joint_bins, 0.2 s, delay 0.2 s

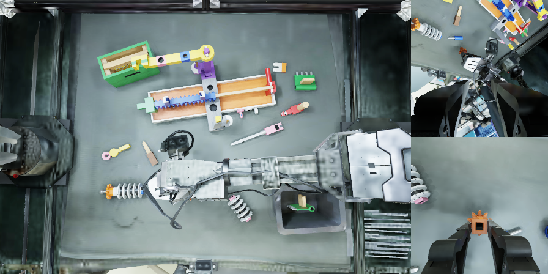R joints 4 37 -24 15 79 83, -103 38 66, -26 -8 -96, -16 99 -3, 22. L joints 2 -63 32 -1 77 -136, 2 300 329, 0 -68 -73, 74 -50 46, 27. Camera -5 -7 717, 7 1 -100, 1 -100 0

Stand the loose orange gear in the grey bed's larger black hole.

120 114 126 127 130 143 0 128 128 128 128 128 128 112
